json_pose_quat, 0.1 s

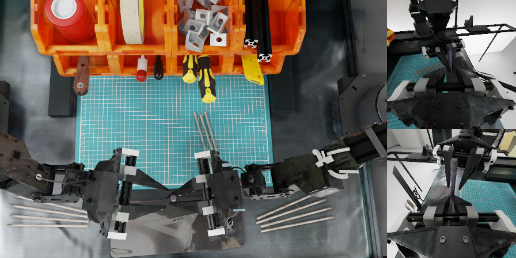R -172 10 108, -14 92 -38, 99 15 0, 7. L -169 35 142, -14 -92 -37, -99 15 0, 23. Camera -167 8 791, 19 -5 -98, -3 -100 5
{"right": {"position": [-0.172, 0.010, 0.108], "rotation": [0.424, -0.543, -0.627, -0.364], "gripper": 0.007}, "left": {"position": [-0.169, 0.035, 0.142], "rotation": [0.425, 0.538, -0.629, 0.366], "gripper": 0.023}}

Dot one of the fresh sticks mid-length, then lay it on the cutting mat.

{"right": {"position": [-0.176, 0.003, 0.109], "rotation": [0.437, -0.527, -0.633, -0.362], "gripper": 0.000}, "left": {"position": [-0.164, 0.073, 0.135], "rotation": [0.425, 0.543, -0.642, 0.334], "gripper": 0.024}}
